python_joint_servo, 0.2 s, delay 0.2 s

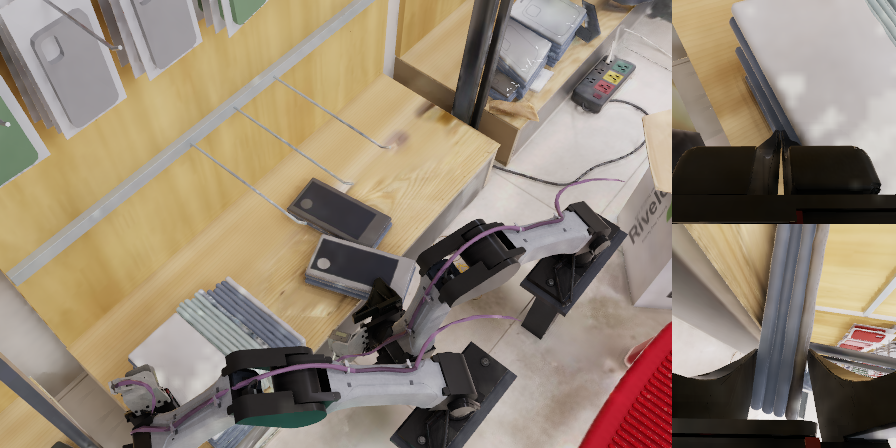R joints 72 155 80 -23 76 9, 256 72 29, 91 -33 -25, 23 -10 97, 52. L joints 54 152 109 -43 62 74, 383 500 64, 73 -49 -47, -45 -87 19, 0. Camera -104 596 1274, 36 -40 -84, -75 -67 0
right.servo_j([1.255, 2.703, 1.392, -0.400, 1.321, 0.156])
right.gripper.move(0.052)
left.servo_j([0.950, 2.657, 1.898, -0.747, 1.078, 1.284])
left.gripper.move(0.000)

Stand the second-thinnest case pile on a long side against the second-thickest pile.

right.servo_j([1.250, 2.554, 1.349, -0.527, 1.278, 0.183])
right.gripper.move(0.026)
